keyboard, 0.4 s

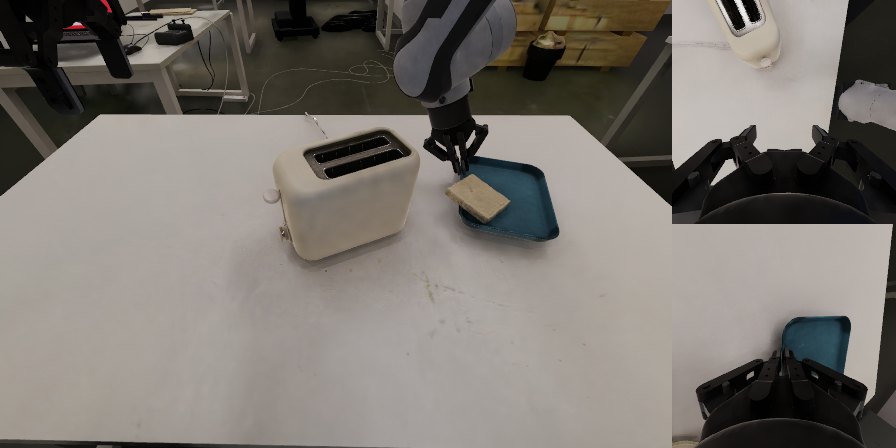R 267 383 552, 40 90 -14, 86 -43 -27, 4. L -237 118 309, -2 100 -3, 0 -3 -100, 85. Camera 429, 0 71 70, 100 1 0

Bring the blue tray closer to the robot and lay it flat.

R> d11 r3 s40 e13 x4
